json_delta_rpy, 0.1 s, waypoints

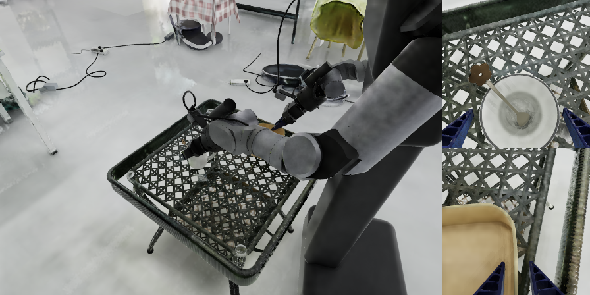R 244 -249 37, 65 8 -76, -8 -98 -17, 27. L 482 10 83, 56 -39 -73, -57 -82 -1, 97. Camera 205 634 734, 21 -69 -69, -96 -29 0

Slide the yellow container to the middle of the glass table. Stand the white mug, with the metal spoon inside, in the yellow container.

{"right": {"position": {"x": 3.6, "y": 1.7, "z": -3.8}, "rotation": {"roll": -0.2, "pitch": -0.3, "yaw": 0.1}, "grip": 0.25}, "left": {"position": {"x": 3.2, "y": -4.8, "z": -4.7}, "rotation": {"roll": -0.3, "pitch": 0.2, "yaw": 0.2}}}
